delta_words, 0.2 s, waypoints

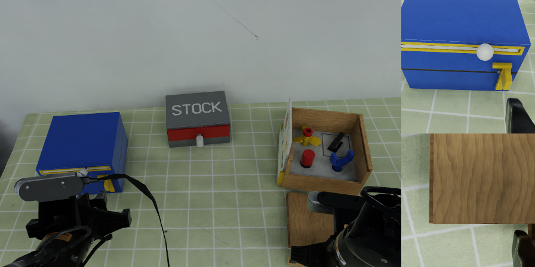R 186 551 195, 4 99 16, 98 0 -19, 14. L -192 474 288, -4 53 85, 100 -4 7, 21. Camera 581, -3 74 67, 100 4 0

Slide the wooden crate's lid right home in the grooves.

R up 4 near 2 tipaway 0 close 14 L right 0 open 1
